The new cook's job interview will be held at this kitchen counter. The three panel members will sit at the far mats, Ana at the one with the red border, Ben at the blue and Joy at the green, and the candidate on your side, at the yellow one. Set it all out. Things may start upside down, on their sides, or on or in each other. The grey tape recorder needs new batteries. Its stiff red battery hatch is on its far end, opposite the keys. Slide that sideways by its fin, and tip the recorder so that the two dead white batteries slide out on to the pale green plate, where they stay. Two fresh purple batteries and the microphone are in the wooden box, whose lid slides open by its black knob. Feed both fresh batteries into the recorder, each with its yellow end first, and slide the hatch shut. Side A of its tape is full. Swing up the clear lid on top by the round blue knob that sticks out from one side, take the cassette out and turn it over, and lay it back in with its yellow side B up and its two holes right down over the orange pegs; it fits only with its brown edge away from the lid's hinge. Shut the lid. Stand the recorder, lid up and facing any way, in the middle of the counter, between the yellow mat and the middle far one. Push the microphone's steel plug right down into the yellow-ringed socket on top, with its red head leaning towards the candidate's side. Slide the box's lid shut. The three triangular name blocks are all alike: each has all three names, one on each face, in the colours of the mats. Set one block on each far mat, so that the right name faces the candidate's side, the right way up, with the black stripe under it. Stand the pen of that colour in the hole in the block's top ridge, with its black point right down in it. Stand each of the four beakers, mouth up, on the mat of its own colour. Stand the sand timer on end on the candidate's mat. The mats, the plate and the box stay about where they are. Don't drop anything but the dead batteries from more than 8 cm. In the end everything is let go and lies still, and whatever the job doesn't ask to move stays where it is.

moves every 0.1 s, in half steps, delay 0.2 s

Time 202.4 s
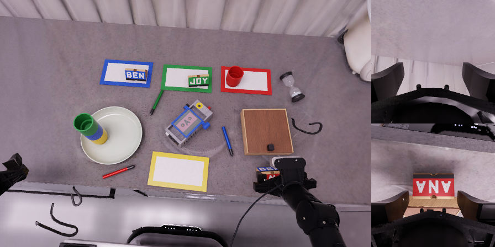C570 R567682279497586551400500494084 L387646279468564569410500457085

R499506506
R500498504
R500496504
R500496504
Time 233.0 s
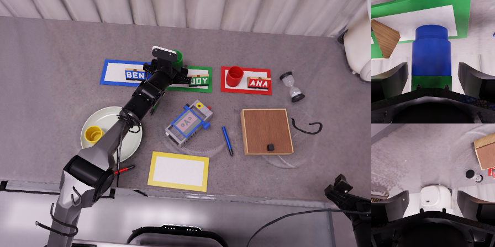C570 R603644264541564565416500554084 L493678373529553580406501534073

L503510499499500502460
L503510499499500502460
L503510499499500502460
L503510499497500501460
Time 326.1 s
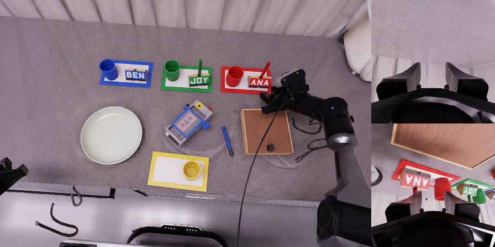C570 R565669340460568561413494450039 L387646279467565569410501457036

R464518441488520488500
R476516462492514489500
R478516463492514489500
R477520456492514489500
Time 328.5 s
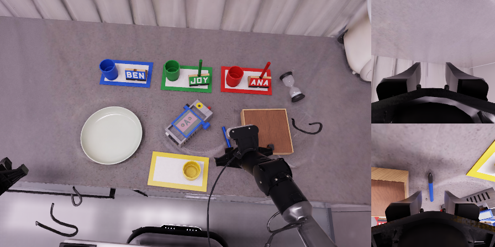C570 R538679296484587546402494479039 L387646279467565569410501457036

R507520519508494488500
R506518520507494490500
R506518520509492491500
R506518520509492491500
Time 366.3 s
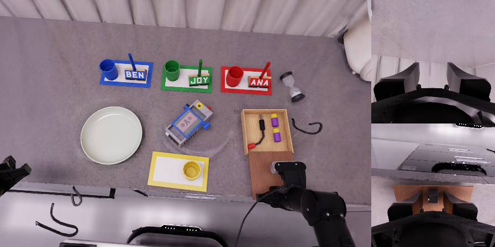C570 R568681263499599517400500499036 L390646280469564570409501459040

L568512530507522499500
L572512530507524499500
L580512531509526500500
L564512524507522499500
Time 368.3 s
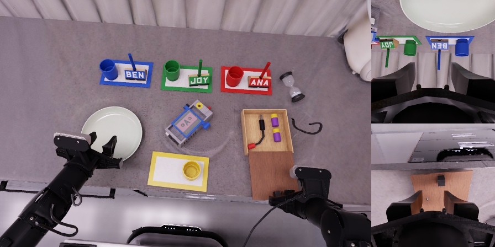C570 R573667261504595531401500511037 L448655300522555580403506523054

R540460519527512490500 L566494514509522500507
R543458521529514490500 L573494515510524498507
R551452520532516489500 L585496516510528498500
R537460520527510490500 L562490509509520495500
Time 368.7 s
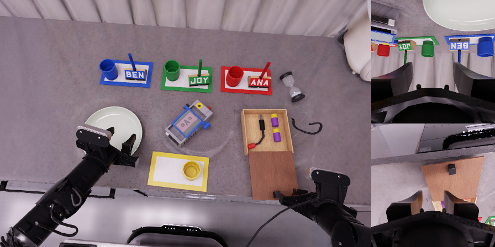C570 R579662262510591541402501521037 L460657303532554578406506535061

R538460518527512490500 L564488510511520496508
R543456521529514490500 L570488511511524496508
R551450522535518488500 L586490514513528495500
R538458522527512489500 L561486507511520496500
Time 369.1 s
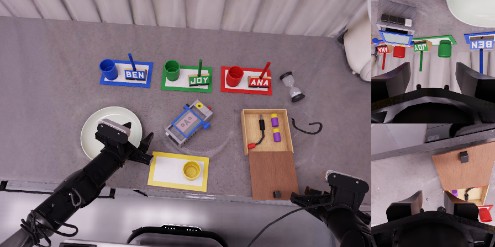C570 R586657262518585549405502530037 L471660306542553574411505546068

R540456519527512489500 L561486507511518496508
R545452517530514488500 L566488509513520495508
R551448518533518487500 L574490511514522493500
R542454520528514487500 L558484508512518493500
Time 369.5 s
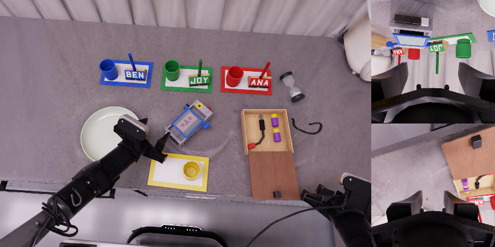C570 R592654263525580555408502539037 L483663309550551570418504556075

R536456517526512488500 L545482504512516494508
R533458515523510489500 L537482502511514492508
R533460514523510489500 L535482501510512494505
R529460514520508490500 L530480501510510494500
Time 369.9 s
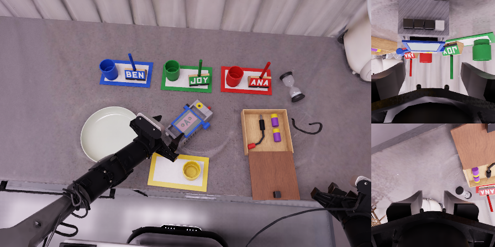C570 R597651263532574559411501546037 L491668311556550565424502565083

R526462515520506490500 L524472500510510494500
R522464515519506489500 L516470499509506491500
R520464514517504488500 L510468498506504492500
R518466513516504490500 L504470500506502492500
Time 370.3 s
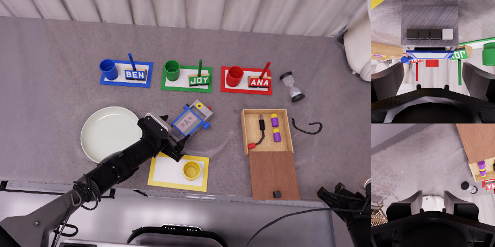C570 R600649263535571561414500551037 L496672312559551563427500569085

R519468511516504490500 L504470502506502492500
R521468512516506490500 L503468499506502492500
R518468513513504491500 L503462499506500492500
R513468515513502491500 L500456500506498492500
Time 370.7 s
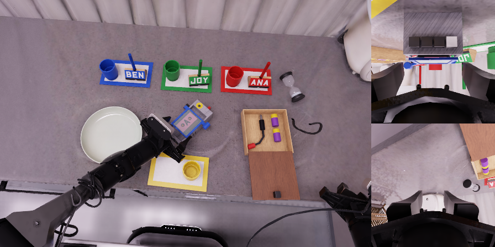C570 R601649262537570561415499552037 L497675312561551561429500571085

R513468515513502491500 L500454500509498491500
R513468515513502491500 L498454499507498490500
R513468515513502491500 L498456499506498492500
R512472512511500492500 L499456497506498492500
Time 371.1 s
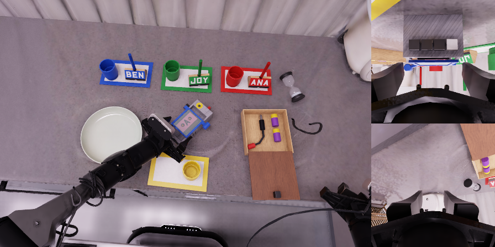C570 R602649263538569561415499553037 L497676312561551561429500571085

R506476510508500493500 L499458497506500492500
R504482506506500496500 L499468497505500494500
R503490504 L498482499
R502494501 L501494498
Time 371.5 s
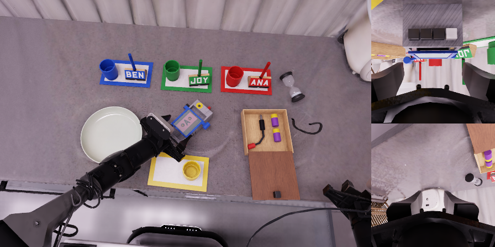C570 R603646264540566564416499554037 L497672312562549562429500570085

hold
hold
hold
hold
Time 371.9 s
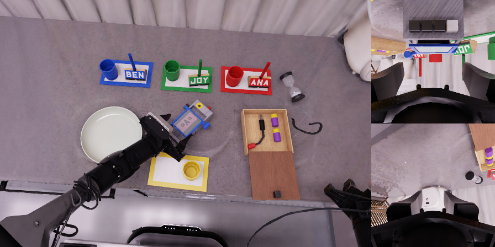C570 R603645264541565564416500554037 L497670312562547562429500571085

hold
L500510500
L502518501
L501528503
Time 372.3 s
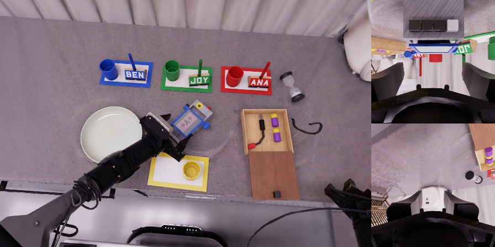C570 R603645264540565565415499553037 L497670312562547562429500571085

L501538503
L499544502
L499544502496500505500
L501542503
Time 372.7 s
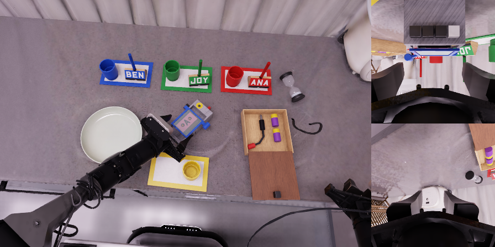C570 R603645264540565565415499553037 L498672312563546562429501571085

L501540503
L500538504
L502538505
L502538505
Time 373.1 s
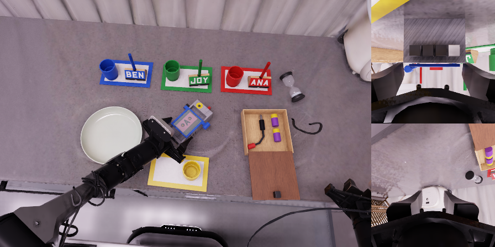C570 R603645264540565565415499553037 L498678313562548562429501571085

L503538508
L502538505496498503500
L502540505
L501528503
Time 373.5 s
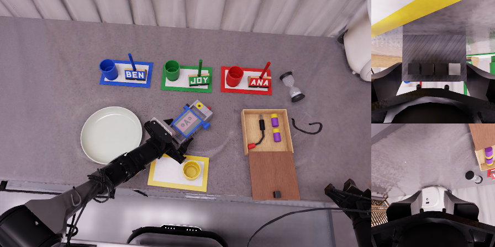C570 R603645264540565565415499553037 L498683313562549561429501571085

L501516503
L501506503
L499504502
L500504500
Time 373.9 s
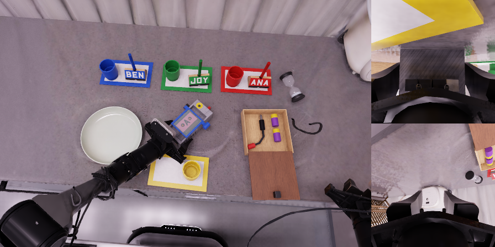C570 R603645264540565565415499553037 L498687314561550561429501570085

L502506501
L500504500500500500460
L500504500500500500460
L500500500500500500460
L500502500500500500460
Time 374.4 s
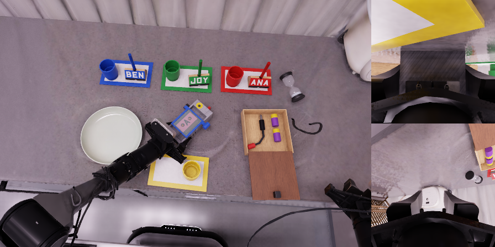C570 R603645264540565565415499553037 L498687314561550561429501570071

L500502500500500500460
L500502500500500500460
L499490497496500503490
L495480496494500504490
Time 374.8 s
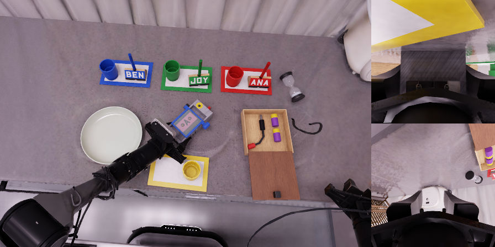C570 R603645264540565565415499553037 L498687314561550561429501570070

L496466498496500503490
L499454502500500500490
L500458504
L504462506504498495490
L506462507507498494490
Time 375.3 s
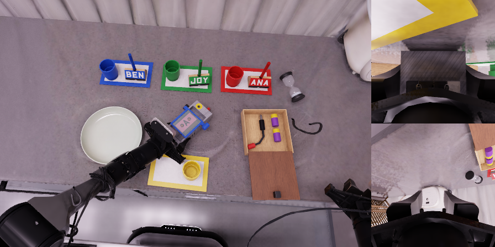C570 R603645264540565565415499553037 L497686313560553559429501571070

L505464509507498494490
L506464507507498494490
L506464505507500494490
L506466505507500494490
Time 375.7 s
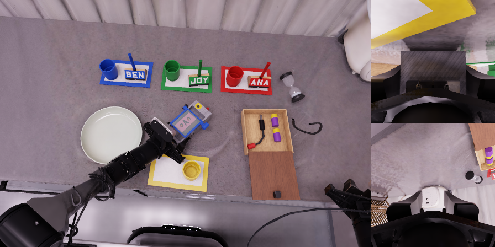C570 R603645264540565565415499553037 L497686313559554560429501570070

L508468506507502494490
L509472504505502494490
L509480504
L505486503
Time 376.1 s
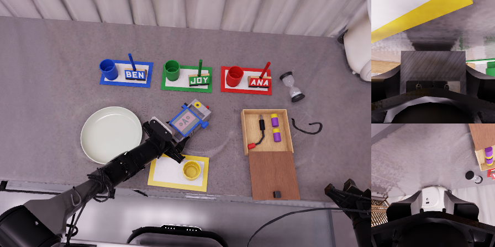C570 R603645264540565565415499553037 L497684313559553561428501569070

L504492500
L504496500
L502496501
hold
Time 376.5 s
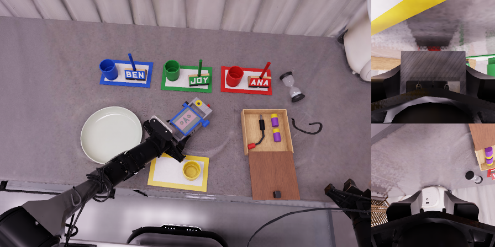C570 R603645264540565565415499553037 L497682314560552561428501570070

hold
hold
hold
hold
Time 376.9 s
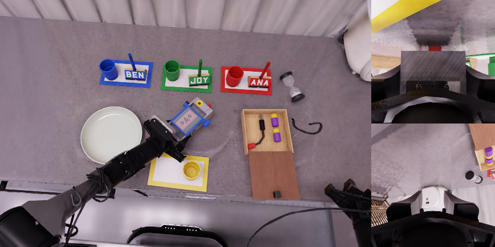C570 R603645264540565565415499553037 L498682314561551561429501570070

L503488504508504502490
L506476507516510503490
R486500507500498509500 L510456511529514505490
R473500511502496519500 L513440515537518506490
R456494523506494529500 L515430516543520507490
R444492533508492539500 L516426514546520506490
R437488543510490545500 L517430510548520507490
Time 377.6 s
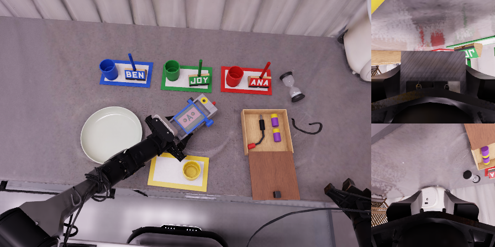C570 R601644265537565566415495553037 L500676315565544562435490575070

R433488548510490549500 L519432507548520507490
R431488552508488553500 L521440503546520506490
R429488551508488553500 L521442501546520506490
R428488550508486553500 L523446498547520504490
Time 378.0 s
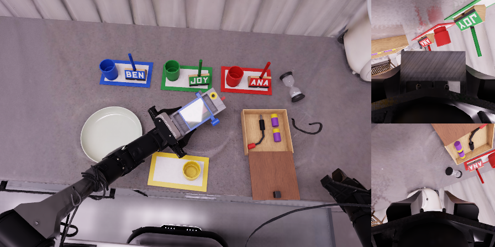C570 R593640271521566572416474548037 L503665317571531563446468578070

R425486551508486553500 L524450496545518504490
R425484551507486554500 L524456496544518505490
R423484550509486555500 L524462496542516504490
R422482547508486557500 L522468495542516504490
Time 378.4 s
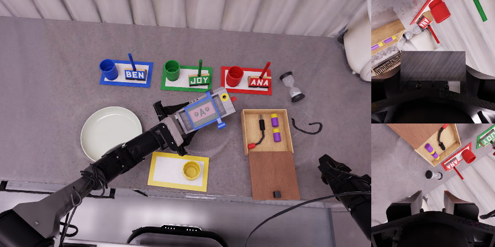C570 R584636278500564577423451541037 L507656316579518559457446573070

R422482547508484557500 L520468494542514504490
R420478546507484556500 L519468493542514504490
R419476546508482557500 L519468493543512503490
R417476545508482557500 L518468491541512502490
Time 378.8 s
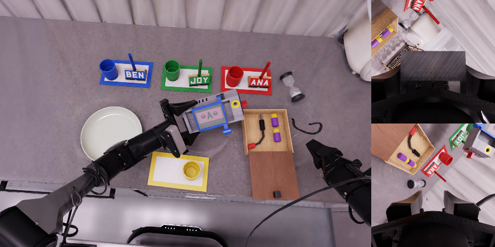C570 R575634286481558580436431535037 L512651314585508553468428561070

R418474543508482557500 L516470490539512501490
R436480527506484543500 L510480498525506499490
R441484525504486537500 L506484501521504497490
R443486522505484536500 L505488504517502497490
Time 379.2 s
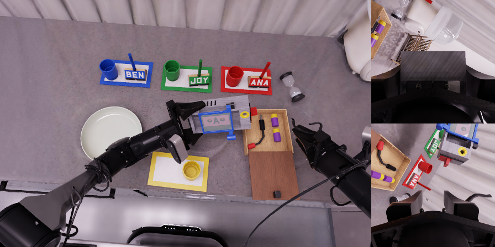C570 R566631294464547580454416528037 L516645311590498544477413544070

R441488523505484536500 L503490504517502497490
R445490518504484533496 L502492505512500497490
R450496512502486528500 L501492507509498495490
R453500506501486525500 L499494511504496495490
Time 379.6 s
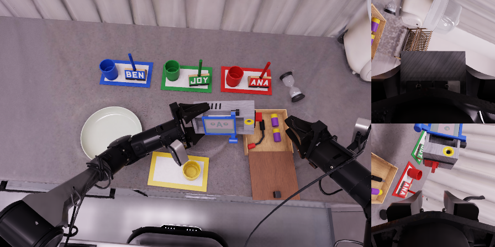C570 R561630299456540580465410525037 L517643309592494538480408532070

R454500503500486522500 L498496513503496495490
R459498498500486520500 L498498513500496496490
R460500496500486520500 L498500514498496495490
R459502494498484519500 L496500514495496496490
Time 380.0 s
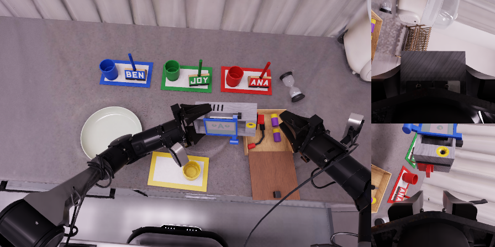C570 R559631302452536580471407524034 L518642309593491536481405526070

R457502493498484519500 L495502515494494495490
R460500490499484515500 L495502515494494495490
R464496487500486513500 L494500517492494494490
R465494486500488513500 L495500515494494495490
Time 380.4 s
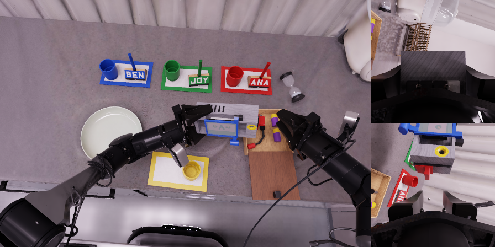C570 R558632304450535579474407525034 L519642308593491535482405524070

R465492486500488513500 L494498513494496495490
R465492486500488513500 L497498507495496496490
R466492484502486514500
R469492485501488512500
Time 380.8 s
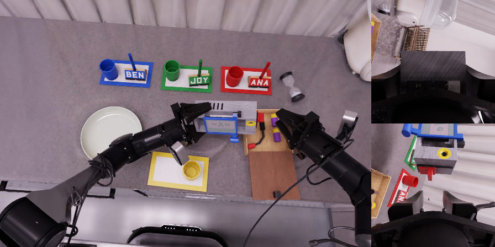C570 R557633304450535579474407525034 L518642310592490537480406526070

R476492486501490507500
R485494490500492504500
R490496493
R495498496
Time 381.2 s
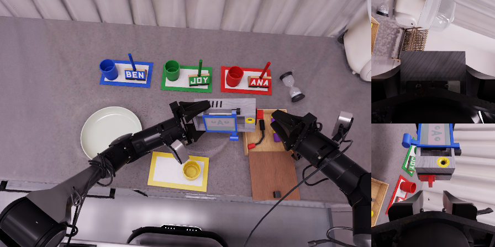C570 R554632303445533577478406524034 L518642311592489538478406526070

hold
hold
hold
R497502507501502498500
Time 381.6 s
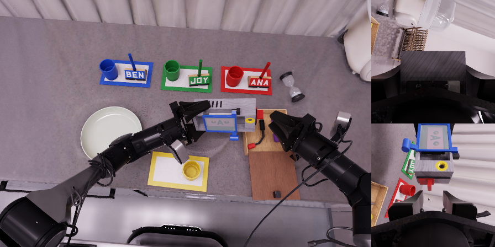C570 R553632302444532576478405524034 L518642311592489538478406526070

R495504515
R493510523500504500500
R495514529
R496518531
R496520531497504501500
R496520527
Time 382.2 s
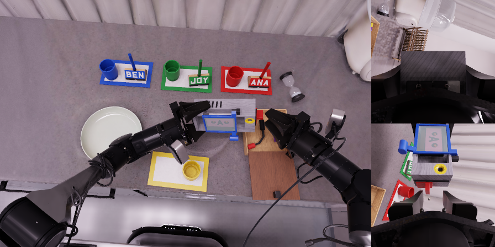C570 R550632305443531576479405523034 L518642311592490539478406527070

R496520522496502500500
R499512515
R504508511
R505502509
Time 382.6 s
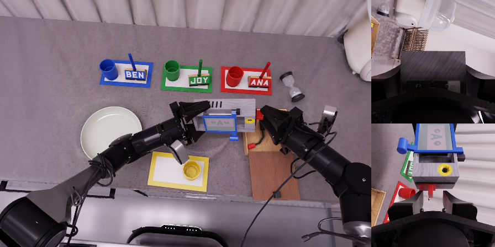C570 R549636308443532576480405525034 L518642311592490539478406526070

R506500507
R506500507499502497465
R506500507499502497465
R504498506501502498480
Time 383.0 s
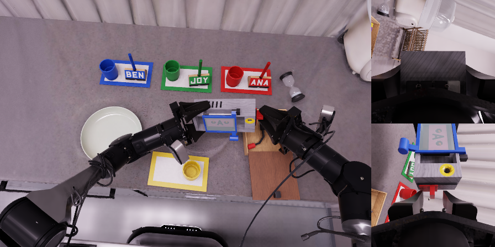C570 R549636308443533575480405526027 L518642311592490539478406526070

R505498504501502498493
R505498504501502498493
R505498504501502498493
R502488505498502499493
R499478506497504501493
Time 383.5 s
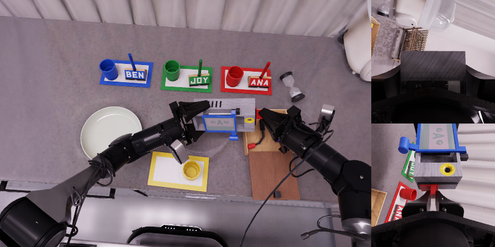C570 R549636308443533575480406526008 L517642311592490539478406527070

R498468508
R498462510
R496460509
R494460508
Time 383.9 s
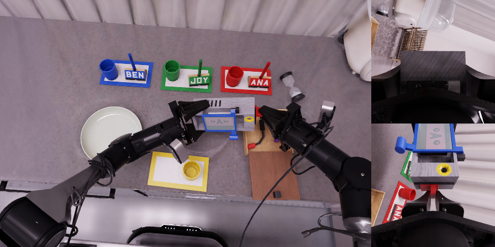C570 R548634309443534575478406527008 L517642311591489539477407528070

R494462508
R494464508503502504492
R497476507
R500484504
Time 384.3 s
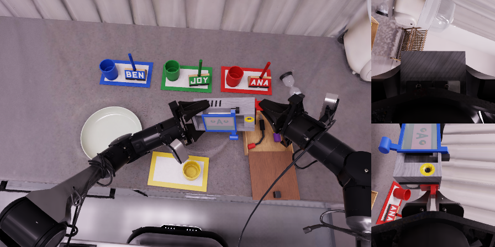C570 R547628311443534575478406527008 L517641311591489539477407528070

R501486503 L504504497
R501486503 L504504497
R501486503 L504504497
R501486503 L504504497
R502488501 L504504497
R504490502 L504506497
R502490501 L504506497
R502492501 L504504497
R502492501 L504504497
R502492501 L503504499
R502494501 L501504498
R502494501 L501506498
R502496501 L502506496
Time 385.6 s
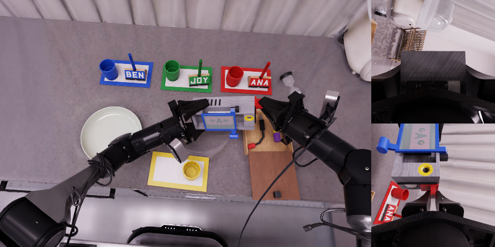C570 R546627311443534575478406526008 L517641312591488539476407527070

R502496501 L501506498
R502496501 L501504498
R500496500 L501504498
L501504498
L501504498
L501504498
L501504498
L501504498
L501504498
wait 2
R502498501500500500526 L483518499492496507490
R502498501500500500526 L466534497483490512490
R502498501502498496519 L442542492473484516490
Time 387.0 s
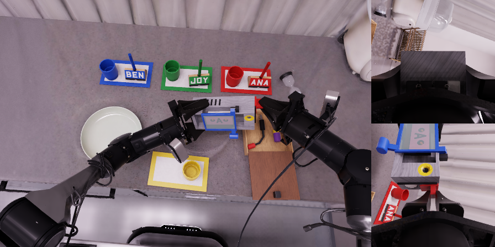C570 R546627311443534575479406527011 L517641311591489539477406526070

R504502500506496487500 L420544495465478514490
R510502502506498487500 L415550502460476514490
R508502502505498489500 L405554508456472513490
R494520493497494492500 L397516517460466501490
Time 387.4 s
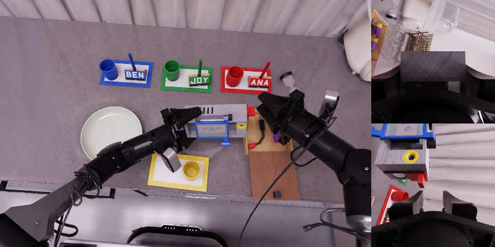C570 R546625312443532576484405527034 L511645305590500543486405529070

R489526490494492495500 L389480520463462489490
R489526490493492497500 L418466523471468482490
R492522480493490497500 L420476520470468484490
R495518469492490498500 L412488518469464485490
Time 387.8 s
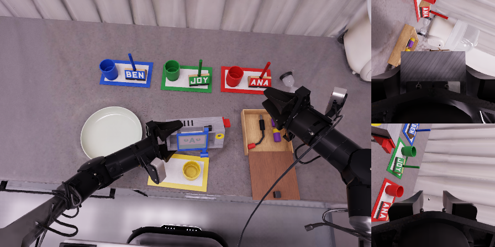C570 R548623313445531578481405524034 L497653302584519551496408539070

R498510462493490501500 L400494515466460488490
R498504471495492502500 L419492521469466485490
R509500471496492494500 L419494521470464484490
R520500472495492487500 L413498516472460484490
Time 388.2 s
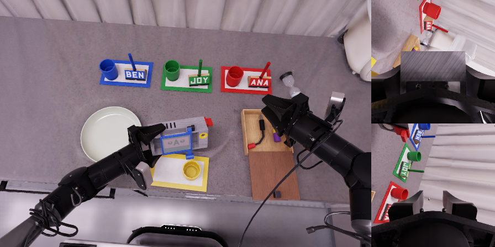C570 R547625309442534574479406526034 L486653299577525559495411545070

R529496467494492480500 L399502512469456485490
R520492476496494485500 L420502520472462484490
R525500485496496485500 L418504519474460485490
R532508493496496480500 L411508515474456485490
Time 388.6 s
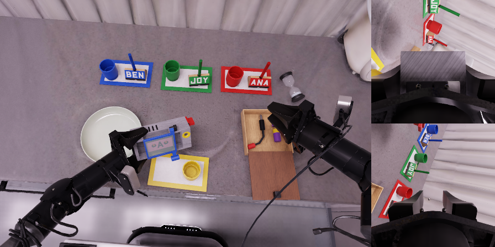C570 R550625304441540570469409526034 L475654296568530566492413548070

R544512496496498476500 L399512512474450485490
R542524500493496472500 L390518512474444485490
R541536506491494472500 L388522511476442484490
R538542509490494473500 L393522511476444484490
